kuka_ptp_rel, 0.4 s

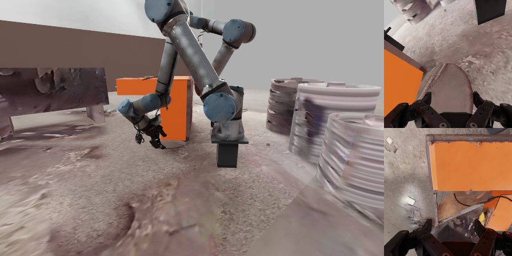R joints 44 -127 111 -94 -70 -42, 371 -384 562, 47 1 -88, 0 100 1, 88. L joints 70 -56 129 -138 -124 -7, 331 186 53, -50 -41 -76, -6 89 -45, 88. Camera 128 1172 453, 5 -95 -30, -100 -5 0

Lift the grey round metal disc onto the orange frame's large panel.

L: PTP_REL {A1 1.35, A2 0.15, A3 -0.34, A4 1.63, A5 -1.69, A6 3.50}
